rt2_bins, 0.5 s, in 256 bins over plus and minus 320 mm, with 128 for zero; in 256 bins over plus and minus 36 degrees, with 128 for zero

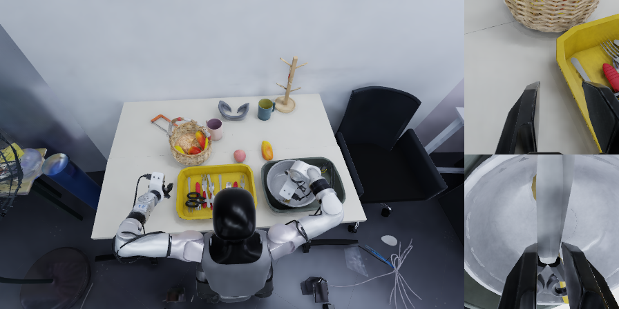R 269 -254 116, 9 -6 -99, 63 78 1, 16. L 306 272 120, 78 -25 -57, -29 -96 2, 33. Camera -191 19 1071, 55 -2 -83, -4 -100 0

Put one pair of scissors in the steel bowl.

0 128 125 113 128 128 126 255 128 128 128 128 128 128 156
